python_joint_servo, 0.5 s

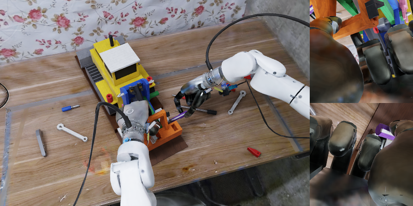R joints -25 -54 -39 -95 -5 -6 55, 505 -147 100, -42 64 -64, -89 -17 41, 13, tips 54 -143 238, 54 -166 239, 48 -134 149, 70 -130 139, 78 -143 115. L joints 56 21 47 -132 82 47 -44, 475 -26 181, 29 -44 -85, 94 31 16, 18, tips -23 143 236, -24 169 236, -7 147 143, 14 148 139, 24 161 123. Camera 64 92 893, 54 -16 -83, -29 -96 0
right.servo_j([-0.444, -0.940, -0.679, -1.660, -0.092, -0.101, 0.952])
right.gripper.move(0.013)
right.move_thumb(0.054, -0.143, 0.238)
right.move_index(0.054, -0.166, 0.239)
right.move_middle(0.048, -0.134, 0.149)
right.move_ring(0.070, -0.130, 0.139)
right.move_little(0.078, -0.143, 0.115)
left.servo_j([0.974, 0.361, 0.815, -2.297, 1.433, 0.823, -0.763])
left.gripper.move(0.018)
left.move_thumb(-0.023, 0.143, 0.236)
left.move_index(-0.024, 0.169, 0.236)
left.move_middle(-0.007, 0.147, 0.143)
left.move_ring(0.014, 0.148, 0.139)
left.move_little(0.024, 0.161, 0.123)

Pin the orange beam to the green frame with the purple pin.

right.servo_j([-0.448, -0.920, -0.691, -1.702, -0.106, -0.152, 0.946])
right.gripper.move(0.000)
right.move_thumb(0.054, -0.142, 0.239)
left.gripper.move(0.000)
left.move_thumb(-0.023, 0.142, 0.236)
